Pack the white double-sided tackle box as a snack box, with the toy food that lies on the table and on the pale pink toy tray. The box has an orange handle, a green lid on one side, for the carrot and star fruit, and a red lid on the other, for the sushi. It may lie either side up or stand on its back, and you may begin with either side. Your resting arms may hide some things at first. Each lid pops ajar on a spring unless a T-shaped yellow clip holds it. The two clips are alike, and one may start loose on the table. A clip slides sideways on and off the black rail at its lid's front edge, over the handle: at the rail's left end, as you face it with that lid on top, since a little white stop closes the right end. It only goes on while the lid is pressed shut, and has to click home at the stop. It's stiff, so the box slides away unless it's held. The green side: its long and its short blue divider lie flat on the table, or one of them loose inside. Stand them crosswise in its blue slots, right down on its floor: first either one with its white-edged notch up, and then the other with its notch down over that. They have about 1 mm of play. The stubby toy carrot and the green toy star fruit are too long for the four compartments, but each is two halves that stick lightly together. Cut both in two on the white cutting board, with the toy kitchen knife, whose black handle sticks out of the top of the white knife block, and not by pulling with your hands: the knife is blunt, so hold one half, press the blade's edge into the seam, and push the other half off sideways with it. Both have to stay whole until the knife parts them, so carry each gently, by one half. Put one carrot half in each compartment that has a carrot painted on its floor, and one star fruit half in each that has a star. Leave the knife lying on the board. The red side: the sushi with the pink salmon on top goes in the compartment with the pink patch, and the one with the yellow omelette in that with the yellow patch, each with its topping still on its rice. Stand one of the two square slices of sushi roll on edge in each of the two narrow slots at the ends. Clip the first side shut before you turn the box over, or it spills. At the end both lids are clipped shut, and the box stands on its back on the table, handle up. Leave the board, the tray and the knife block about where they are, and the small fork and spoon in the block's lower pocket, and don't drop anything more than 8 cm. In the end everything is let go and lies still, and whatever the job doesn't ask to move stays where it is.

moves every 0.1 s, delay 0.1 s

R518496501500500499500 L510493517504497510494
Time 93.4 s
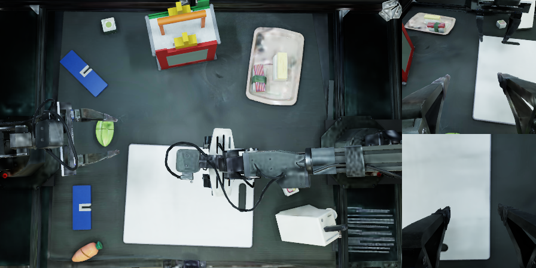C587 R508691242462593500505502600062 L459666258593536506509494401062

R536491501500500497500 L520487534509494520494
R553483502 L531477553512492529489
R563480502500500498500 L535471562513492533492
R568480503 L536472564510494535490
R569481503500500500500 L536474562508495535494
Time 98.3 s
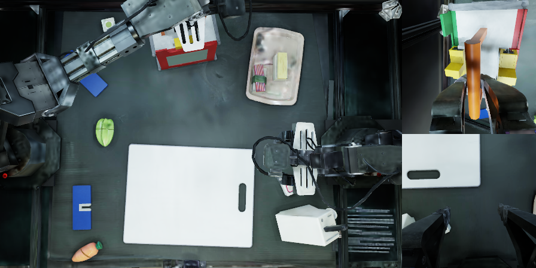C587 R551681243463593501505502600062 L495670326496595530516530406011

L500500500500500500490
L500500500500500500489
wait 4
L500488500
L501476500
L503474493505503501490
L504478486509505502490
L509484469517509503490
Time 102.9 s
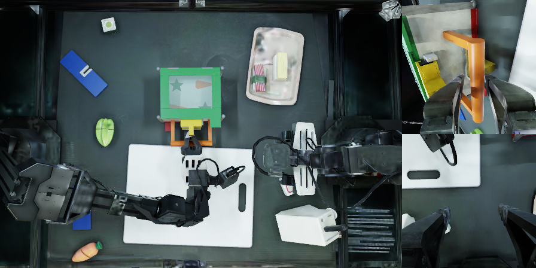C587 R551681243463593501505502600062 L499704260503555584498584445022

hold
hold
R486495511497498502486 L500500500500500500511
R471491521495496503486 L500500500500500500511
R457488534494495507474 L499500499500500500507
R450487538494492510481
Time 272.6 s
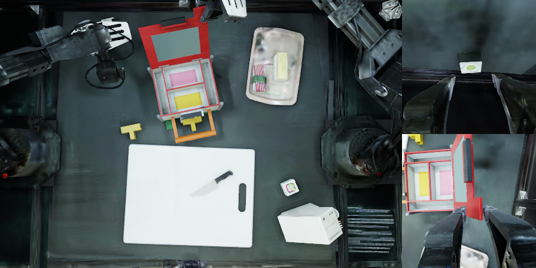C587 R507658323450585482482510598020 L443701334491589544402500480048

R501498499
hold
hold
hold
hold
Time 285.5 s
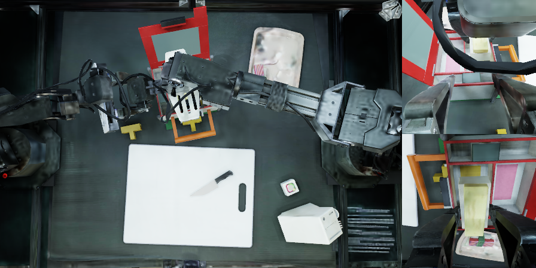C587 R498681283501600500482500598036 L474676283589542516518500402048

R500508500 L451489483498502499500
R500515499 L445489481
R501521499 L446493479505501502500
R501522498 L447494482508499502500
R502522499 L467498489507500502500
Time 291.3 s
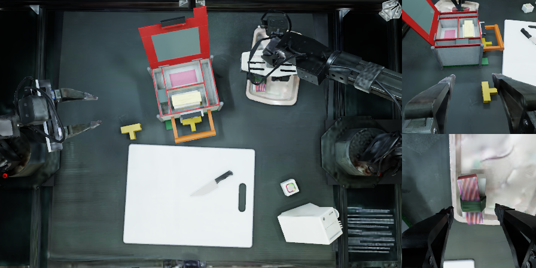C587 R550705298500600499600500491054 L447672273589542517518501402048

R499517499
R500510499
R500506499
R500503499
R499503499
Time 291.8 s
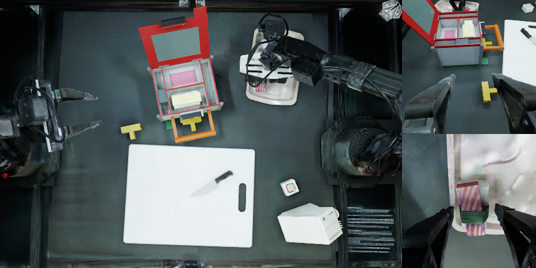C587 R550709298500600500600500491054 L447672273589542517518501402048

R499502499
R499502499
R500502499499499500474
R500501499499499500474
R500500500500500500485
R500500500500500500493
R500500500500500500493
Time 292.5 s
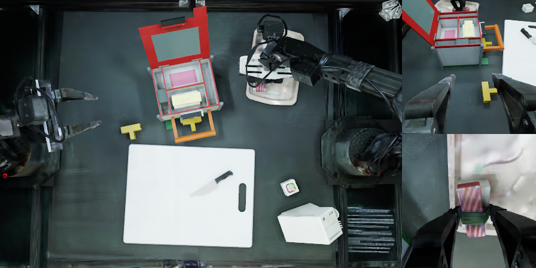C587 R550710298500600499600500493036 L447672273589542517518501402048

R500500500500500500493
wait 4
R500485501
R499470501500499500490
R492446502504486503490
R485431503507472506490
R477424502509462507490
R473424502510457506490
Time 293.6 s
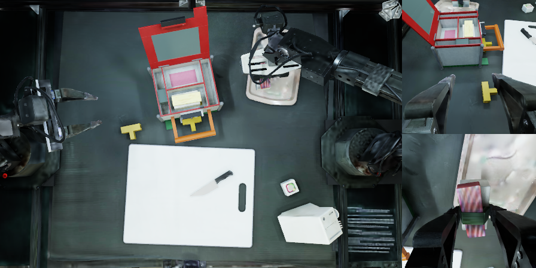C587 R549694297498600501599502516036 L447672273589542517518501402048

R463435501509454503490
R455446500508453501490
R442463499506452498490
R433475498505452495490
R426487498505452494490
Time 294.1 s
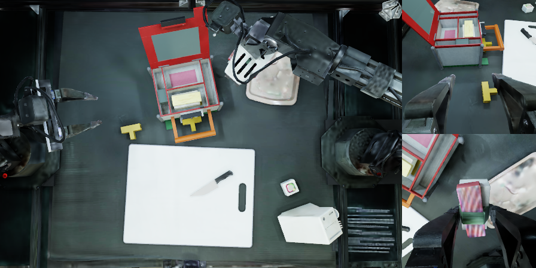C587 R530672298493599507562499579036 L447672273589542517518501402048

R423493497505452495490
R429506497503454494490
R437515498502457493490
R458522499501470495490
R474522499500482497490
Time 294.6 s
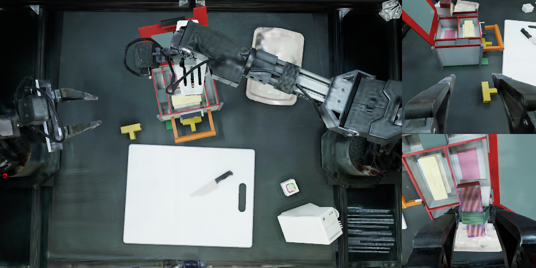C587 R499679297501600506489494599036 L447672273589542517518501402048

R488510501501492500490
R494499501501498502490
R496491501501499503490
R497491499
R498491500
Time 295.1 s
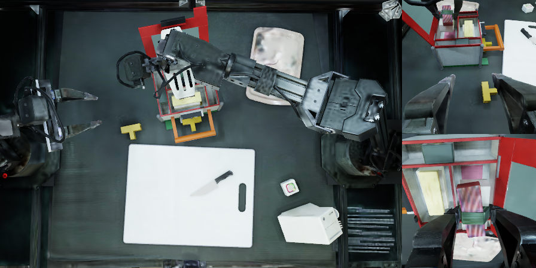C587 R496684298502600506482494598036 L447672273589542517518501402048

R498491500
R498491500
R498491500
R498492500
R500494500
R500495500
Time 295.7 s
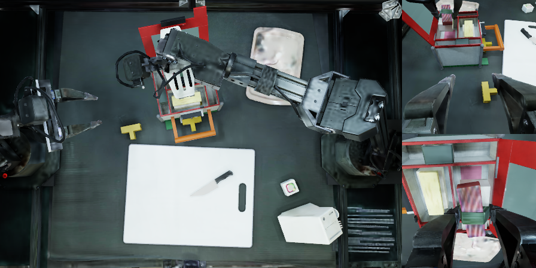C587 R496683298501600507482494598036 L447672273589542517518501402048

R500496500
hold
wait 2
R499507500
R499514501
R500520501
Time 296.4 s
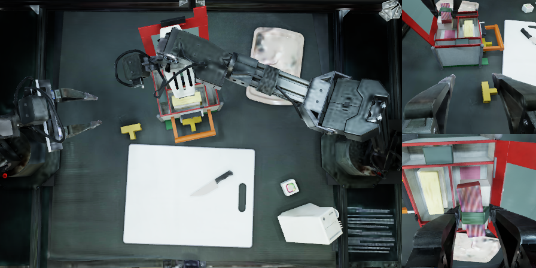C587 R495682298499600507482493598036 L447672273589542517518501402048

R502524501
R502523501
R503522501
R503517501
R504513501
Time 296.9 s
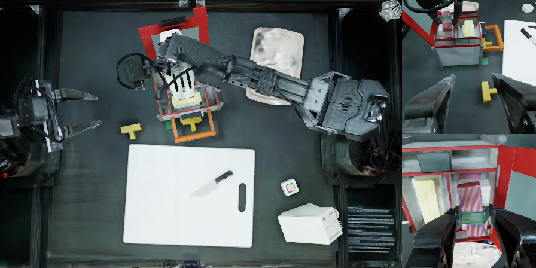C587 R495687298498600508481492598036 L447672273589542517518501402048

R504512500
R504511501499501497490
R504511501499501497490
R503510500
R503510501
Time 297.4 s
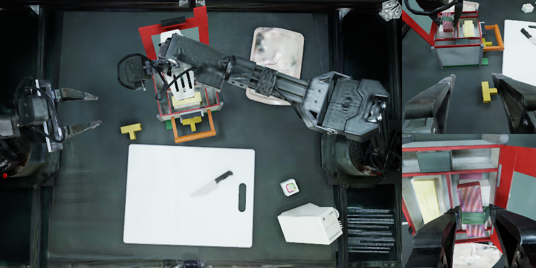C587 R495688298498600507481492598036 L447672273589542517518501402048

R503509500
R502505501
R500502501
hold
hold
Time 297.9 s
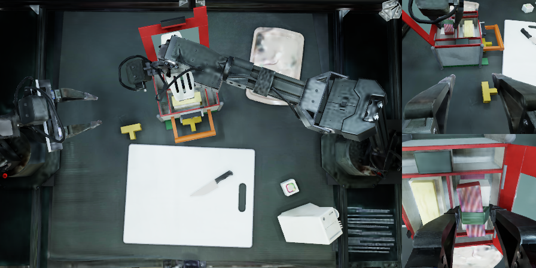C587 R495690298500600507481493598036 L447672273589542517518501402048

hold
hold
R500499501500500501514
R500500500500500500507
hold
hold
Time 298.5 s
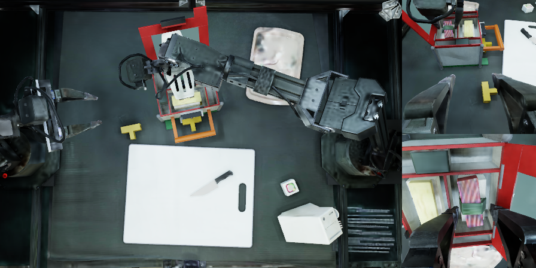C587 R495690299499600507482493598041 L447672273589542517518501402048

hold
hold
hold
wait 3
R500486497
R500472496
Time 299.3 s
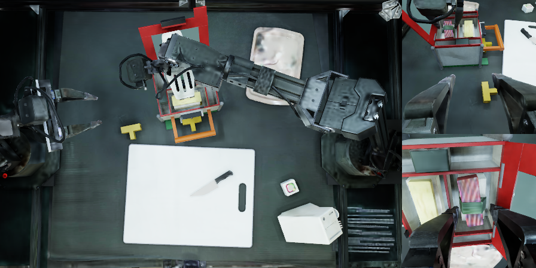C587 R496690299500600507482494598041 L447672273589542517518501402048

R510467484499501499500
R520468473498503498500
R537473457497504497500
R548480445496504496500
R553485438497503496505
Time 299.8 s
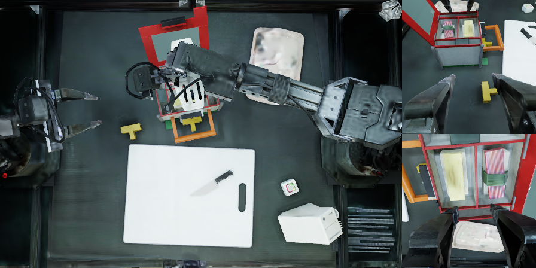C587 R505680287507600503486498599041 L447672273589542517518501402048

R554490437497503496505
R555497437497502496500
R554503439498501495500
R554515441498500492500
R554522443498499490500
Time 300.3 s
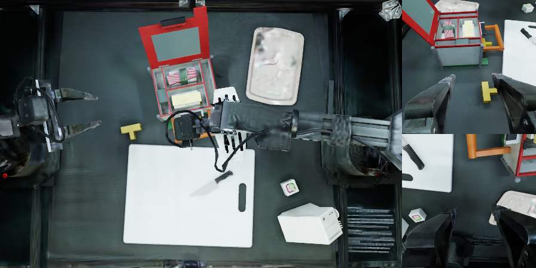C587 R530678256516599499490503599045 L447672273589542517518501402048

R554531445500497488500
R552536446501496486500
R552540446503493485505
R552540446504492484505
R549539451505490485500
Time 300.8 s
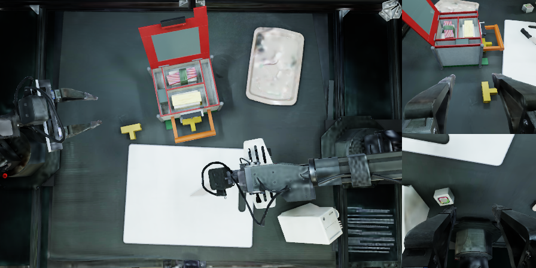C587 R550690233533594502486503599048 L447672273589542517518501402048

R544536457506490486500
R528523476505493491500
R515513491503497495500
R506506502501500497500
R504505504
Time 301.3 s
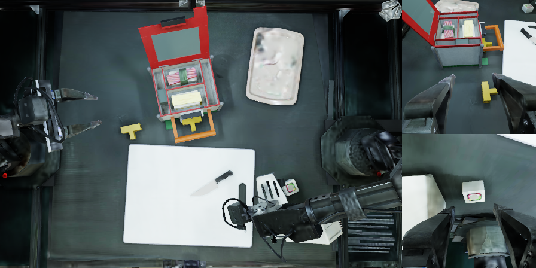C587 R562700219544589511475500597049 L447672273589542517518501402048

R502505504
R502505504
R502503503
R502502502
hold
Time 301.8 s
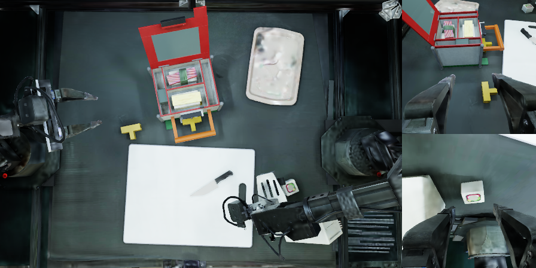C587 R562701219545589511476500597049 L447672273589542517518501402048

hold
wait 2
R505511502500495500500
R511522503500489500500
R512525503500491500500
R512523501501494500500
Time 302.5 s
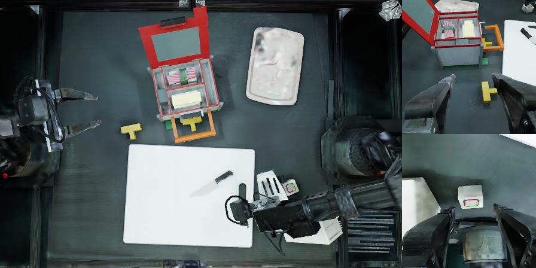C587 R565705221545588513470501595049 L447672273589542517518501402048

R509518501
R508514502
R506508501
R503503499
R502501499
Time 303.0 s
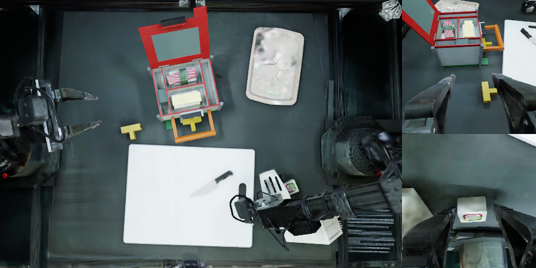C587 R568712222544588515468500595049 L447672273589542517518501402048

hold
hold
hold
R501500499500499500477
R500500499500500500477
R500500500500500500487
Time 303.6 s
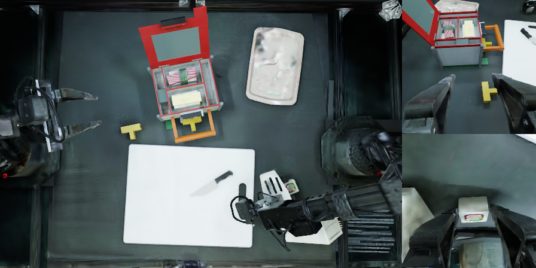C587 R568712221544588515467500594038 L447672273589542517518501402048

R500500500500500500492
R500500500500500500492
R500500500500500500491
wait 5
R500485501499501500490
R499471502498501500490
R490462510485510504490
R480459518473518508490
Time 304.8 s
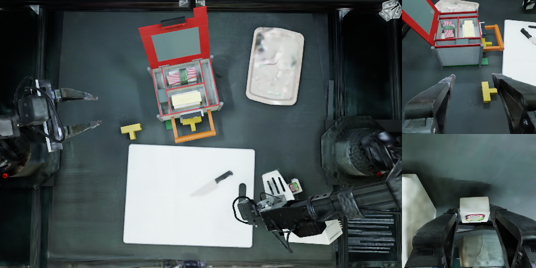C587 R569707222545588513467503594036 L447672273589542517518501402048

R468457531462527519490
R466456538458529527490
R461455541463527539490
R460454541470524545490
R458456540479519548490
